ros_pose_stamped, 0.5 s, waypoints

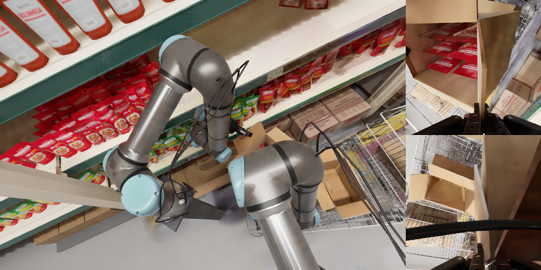R 338 -76 -245, 69 -35 -64, 42 91 -4, 6. L 465 194 -174, 24 -62 -74, 35 77 -53, 4. Camera 79 26 771, 27 37 -89, 45 -86 -23
right_pose: {position: {x: 0.3380, y: -0.0760, z: -0.2449}, orientation: {x: 0.186, y: 0.885, z: -0.111, w: 0.412}}
right_gripper: {position: 0.0062}
left_pose: {position: {x: 0.4655, y: 0.1942, z: -0.1742}, orientation: {x: 0.129, y: 0.925, z: -0.313, w: 0.174}}
left_gripper: {position: 0.0042}

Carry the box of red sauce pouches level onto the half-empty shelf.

right_pose: {position: {x: 0.3648, y: -0.0793, z: -0.2114}, orientation: {x: 0.145, y: 0.893, z: -0.091, w: 0.417}}
right_gripper: {position: 0.0002}
left_pose: {position: {x: 0.4644, y: 0.2032, z: -0.1441}, orientation: {x: 0.076, y: 0.928, z: -0.316, w: 0.185}}
left_gripper: {position: 0.0000}
